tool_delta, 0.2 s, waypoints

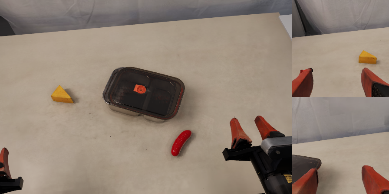R 234 514 230, -16 15 97, 98 13 15, 56. L -344 520 154, -15 22 96, 98 12 12, 60. Camera 717, 0 86 50, 100 0 0

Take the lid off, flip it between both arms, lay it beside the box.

R513509509494502473499 L521511501491490521499
